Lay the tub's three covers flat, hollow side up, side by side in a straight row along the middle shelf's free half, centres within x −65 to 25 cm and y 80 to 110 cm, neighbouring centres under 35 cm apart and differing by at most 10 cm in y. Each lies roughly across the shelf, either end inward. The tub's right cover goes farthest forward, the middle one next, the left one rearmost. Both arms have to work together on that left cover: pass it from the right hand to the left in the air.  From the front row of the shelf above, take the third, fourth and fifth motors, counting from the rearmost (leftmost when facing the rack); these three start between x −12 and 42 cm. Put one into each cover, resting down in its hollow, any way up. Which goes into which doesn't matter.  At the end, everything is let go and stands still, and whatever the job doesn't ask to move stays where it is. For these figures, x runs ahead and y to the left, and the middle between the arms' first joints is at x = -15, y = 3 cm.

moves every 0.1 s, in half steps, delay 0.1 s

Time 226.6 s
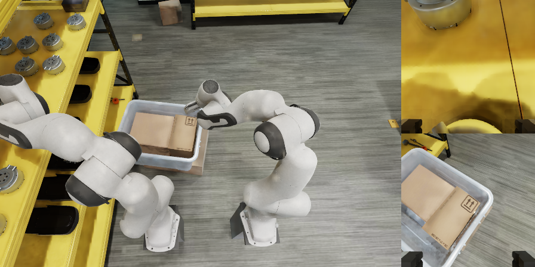C561 R496756437484594530588500547076e564653341 L318705372465593490500511599079e433646308

L519508505519498497500
L522506504520500497500
L520506504517500496500
L514504501514500497500
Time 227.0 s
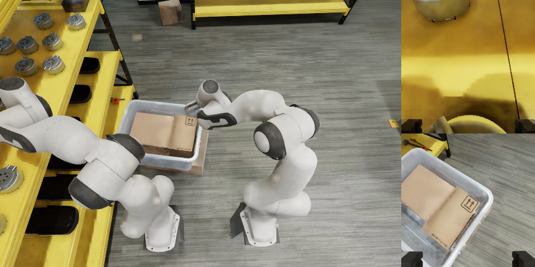C561 R496756437484594530588500547076e564653341 L320706373464593496500505600079e435645306

L510504502510500495500
L504504501508500497500
L501504503506500496500
L501504503506500496500
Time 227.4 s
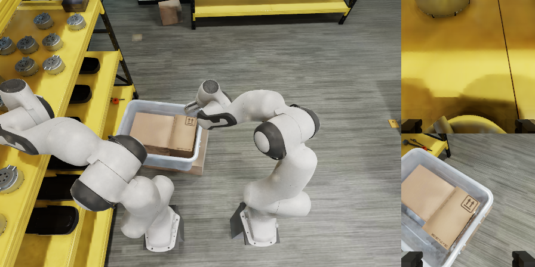C561 R496756437484594530588500547076e564653341 L321706373464593497500503600079e437645305

L501502503506500496500
hold
hold
hold
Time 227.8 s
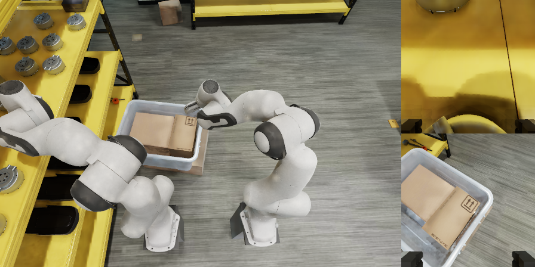C561 R496756437484594530588500547076e564653341 L321707373466594500499500600079e437645305

hold
hold
L493484502
L487468501
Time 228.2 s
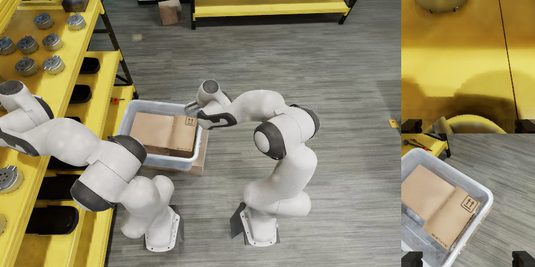C561 R496756437484594530588500547076e564653341 L322707373466594500500500600079e437645305

L487444501
L489422500
L519422507490504505500
L546428514484510509500
